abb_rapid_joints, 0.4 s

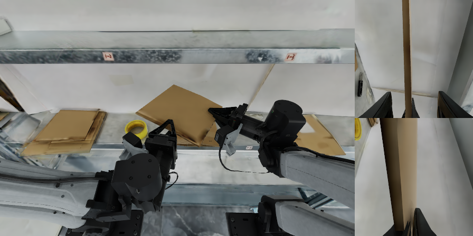R joints 1 59 14 45 -56 -90, 263 -84 221, 54 84 -1, 1 0 100, 6. L joints -84 50 13 37 -74 -91, 183 45 230, 98 -17 0, 0 0 100, 43. Camera -94 12 547, 71 3 -70, 3 -100 -1
T_ROB_R: MoveAbsJ [1.1,59.3,13.5,45.3,-56.0,-89.6], vmax, fine, tool0;
T_ROB_R: g_MoveTo 6.3;
T_ROB_L: MoveAbsJ [-83.8,49.9,12.8,36.7,-73.6,-90.6], vmax, fine, tool0;
T_ROB_L: g_MoveTo 42.7;

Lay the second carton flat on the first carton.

T_ROB_R: MoveAbsJ [-14.7,58.3,8.9,47.2,-66.3,-91.2], vmax, fine, tool0;
T_ROB_R: g_MoveTo 0.1;
T_ROB_L: MoveAbsJ [-87.1,36.5,8.9,26.2,-79.2,-90.6], vmax, fine, tool0;
T_ROB_L: g_MoveTo 44.0;
